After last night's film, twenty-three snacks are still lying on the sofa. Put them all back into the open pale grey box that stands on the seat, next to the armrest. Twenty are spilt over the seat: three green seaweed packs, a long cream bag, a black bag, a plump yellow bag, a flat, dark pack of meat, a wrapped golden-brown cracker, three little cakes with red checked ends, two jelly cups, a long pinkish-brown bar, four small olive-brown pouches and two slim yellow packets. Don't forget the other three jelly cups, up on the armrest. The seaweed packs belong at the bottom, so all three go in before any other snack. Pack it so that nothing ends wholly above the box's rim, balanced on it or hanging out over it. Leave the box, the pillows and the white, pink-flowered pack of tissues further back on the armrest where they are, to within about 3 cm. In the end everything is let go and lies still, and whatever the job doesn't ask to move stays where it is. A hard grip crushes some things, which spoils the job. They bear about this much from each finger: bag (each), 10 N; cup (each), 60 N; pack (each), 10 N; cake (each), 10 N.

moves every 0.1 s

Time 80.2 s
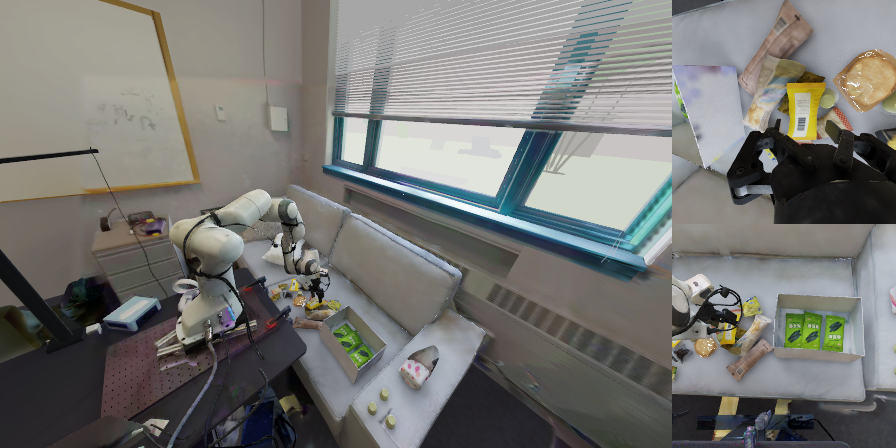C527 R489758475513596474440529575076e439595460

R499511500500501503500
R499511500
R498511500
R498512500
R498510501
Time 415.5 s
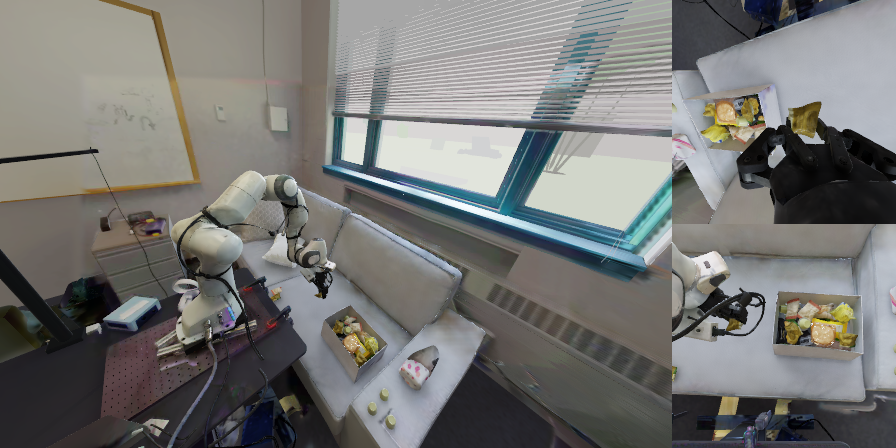C527 R500728456511597478454524585044e444567452

R577499456499492496490
R579501457499492496490
R581502458499492496490
R579503459499493496490
R577503461499494497490
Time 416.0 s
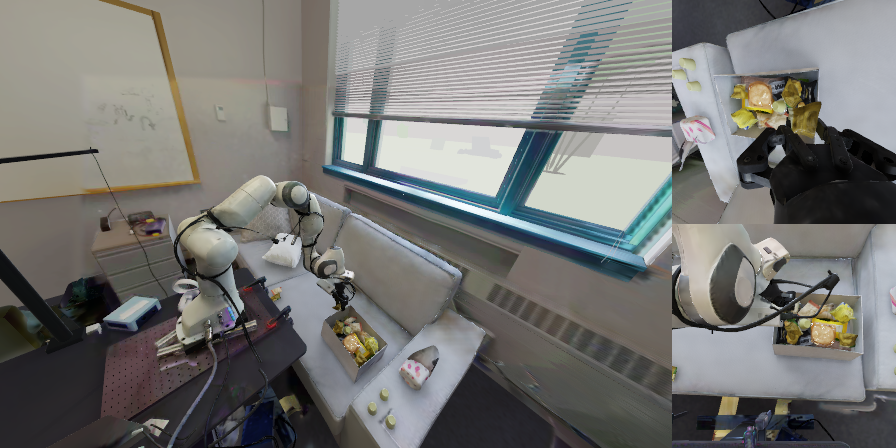C527 R526727436514596475447528580044e458570442

R572503464499494497490e536520469
R568504467499495498490
R559512473500496498490
R552520478500497498490
R538531490501498498490
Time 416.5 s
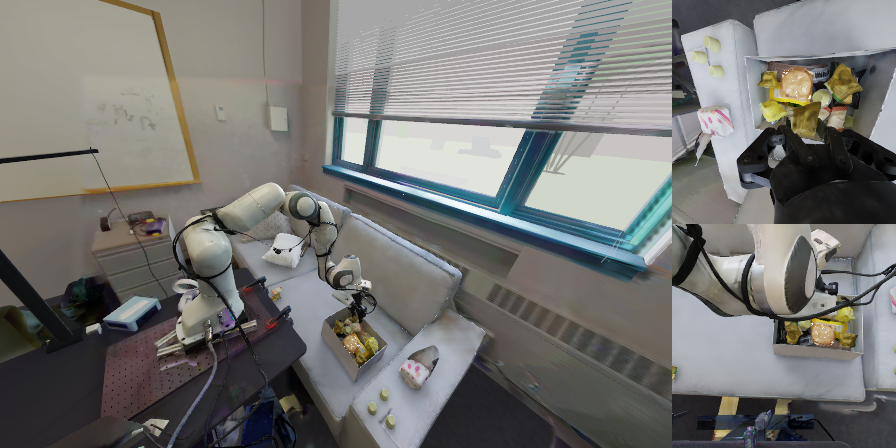C527 R547729420516595473444531577044e469577432

R527539499
R518540507502498498490
R513537510502499498490
R512529511502499498490
R512521510503500498490
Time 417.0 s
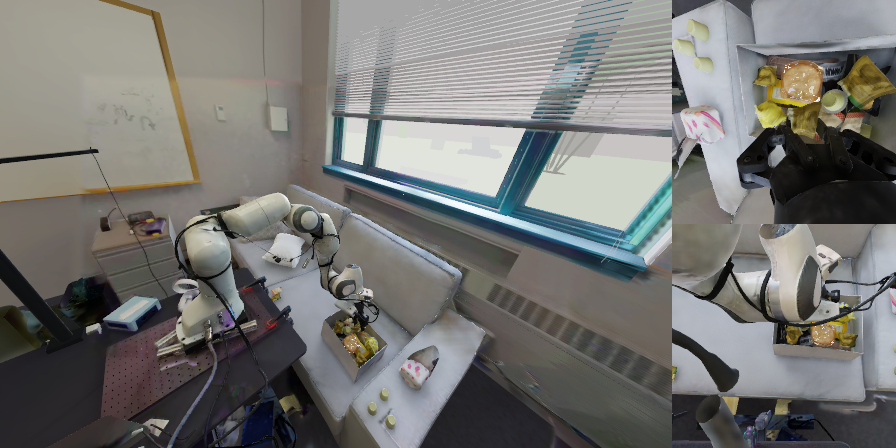C527 R549742418517595472442532575044e472589430

R512512510503501498490
R512506509504502498490
R511502509503502498490
R509500508503502498490
R508500508503502498490
